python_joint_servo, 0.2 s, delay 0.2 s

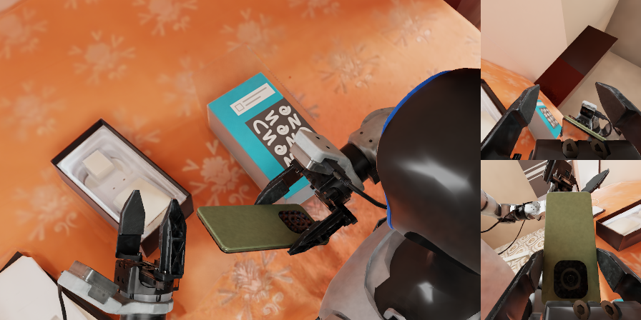R joints -9 -33 20 -43 44 48 35, 163 30 123, 8 97 -25, 93 -16 -33, 73. L joints 13 57 -5 -22 -101 -1 -48, 248 137 204, 61 -66 45, -71 -20 67, 81. Camera 6 225 786, 34 -29 -89, -65 -76 0
right.servo_j([-0.158, -0.572, 0.343, -0.749, 0.773, 0.829, 0.608])
right.gripper.move(0.073)
left.servo_j([0.229, 0.998, -0.093, -0.376, -1.767, -0.019, -0.830])
left.gripper.move(0.081)

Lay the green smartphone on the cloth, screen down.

right.servo_j([-0.262, -0.542, 0.482, -0.801, 0.702, 0.958, 0.480])
right.gripper.move(0.032)
left.servo_j([0.256, 0.987, -0.056, -0.368, -1.763, 0.011, -0.827])
left.gripper.move(0.082)
